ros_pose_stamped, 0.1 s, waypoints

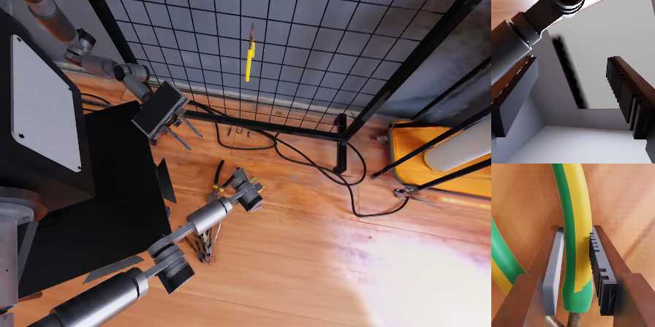R 458 -142 14, 22 5 -97, 6 -100 -4, 15. L 302 -11 394, 44 -88 -15, 86 37 35, 42. Camera 317 -353 991, 16 34 -93, 93 -36 3
right_pose: {position: {x: 0.4582, y: -0.1424, z: 0.0141}, orientation: {x: -0.993, y: -0.028, z: -0.112, w: 0.022}}
right_gripper: {position: 0.0147}
left_pose: {position: {x: 0.3021, y: -0.0113, z: 0.3942}, orientation: {x: 0.506, y: 0.562, z: -0.238, w: 0.609}}
left_gripper: {position: 0.0418}

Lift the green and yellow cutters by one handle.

right_pose: {position: {x: 0.4577, y: -0.1424, z: 0.0191}, orientation: {x: -0.993, y: -0.032, z: -0.112, w: 0.021}}
right_gripper: {position: 0.0000}
left_pose: {position: {x: 0.3017, y: -0.0120, z: 0.3940}, orientation: {x: 0.509, y: 0.563, z: -0.237, w: 0.606}}
left_gripper: {position: 0.0417}
